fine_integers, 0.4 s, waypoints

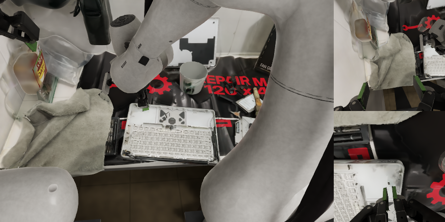R 449 -23 42, 0 -17 -99, 100 0 0, 12. L 345 269 371, 43 -1 -90, -2 -100 0, 87. Camera -125 -5 694, 64 -11 -76, -10 -99 6
44946,-2338,4198,21284,21379,-1779,1231,34499,26902,37074,30633,-348,6870,8727

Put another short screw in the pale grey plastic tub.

45002,-2418,2785,21255,21362,-1777,1270,34499,26902,37073,30633,-348,6870,8738
